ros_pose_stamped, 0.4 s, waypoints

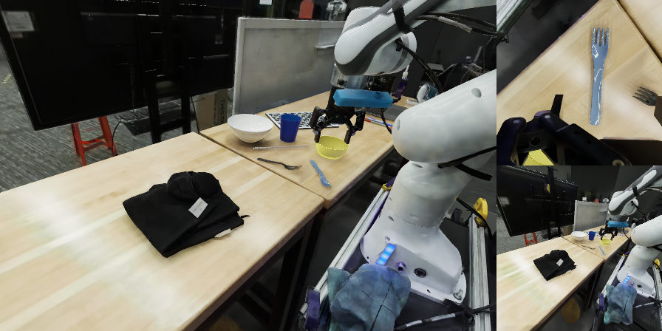R 250 -143 126, -1 0 -100, 74 67 0, 89. Camera 42 587 458, 48 -70 -52, -80 -60 7
pose: {position: {x: 0.2504, y: -0.1426, z: 0.1260}, orientation: {x: -0.407, y: -0.914, z: -0.001, w: 0.004}}
gripper: {position: 0.0894}

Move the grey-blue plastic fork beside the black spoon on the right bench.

pose: {position: {x: 0.2588, y: -0.1470, z: 0.1321}, orientation: {x: -0.406, y: -0.914, z: 0.000, w: -0.001}}
